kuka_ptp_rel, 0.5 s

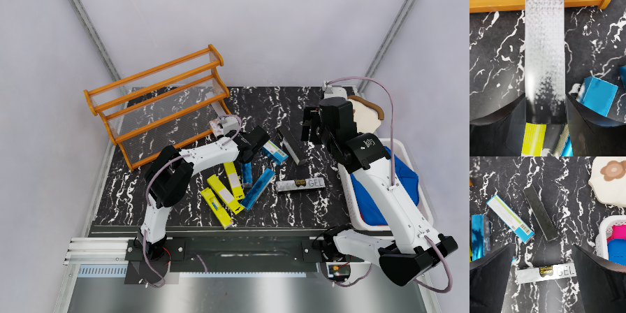R joints 25 65 77 -47 21 15, 302 -219 303, 84 0 -54, -1 -100 -1, 68. L joints -49 117 88 -44 -52 -67, 370 54 86, 71 38 -59, 46 -89 -1, 41. Camera -170 9 941, 51 2 -86, 1 -100 -2

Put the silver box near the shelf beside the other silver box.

R: GRIP(67.7)
L: PTP_REL {A1 13.17, A2 6.97, A3 7.34, A4 14.79, A5 5.58, A6 16.47}
L: GRIP(30.6)
